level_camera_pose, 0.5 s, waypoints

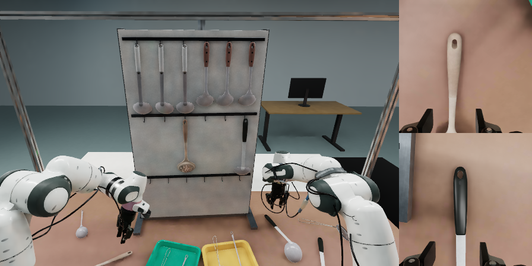R 458 910 1050, 2 100 -6, 98 0 18, 51. L -391 916 824, -30 92 -25, 62 -1 -78, 49. Camera 1057, 0 38 92, 100 0 0
R615728512502600494598500518051 L402729456470592475562499422049

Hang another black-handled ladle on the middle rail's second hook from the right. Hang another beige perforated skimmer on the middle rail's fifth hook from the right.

R613733512502599490598500520051 L399735456467592476558500418049
